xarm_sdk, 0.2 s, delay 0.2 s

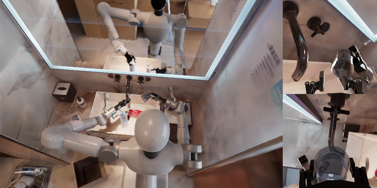R 495 6 283, 34 94 8, 20 1 -98, 62. L 419 187 312, 75 -65 -12, -40 -59 70, 33. Camera -194 43 1387, 53 3 -85, 7 -100 1
right.set_servo_cartesian([495.4, 6.5, 283.1, -85.2, -10.5, -20.6])
right.set_gripper_position(751)
left.set_servo_cartesian([419.4, 187.3, 311.5, 99.9, -44.5, 42.0])
left.set_gripper_position(392)

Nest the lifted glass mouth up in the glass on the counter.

right.set_servo_cartesian([494.9, 32.6, 288.0, -82.4, -5.0, -18.3])
right.set_gripper_position(555)
left.set_servo_cartesian([393.0, 93.6, 316.5, 98.6, -38.1, 42.3])
left.set_gripper_position(382)
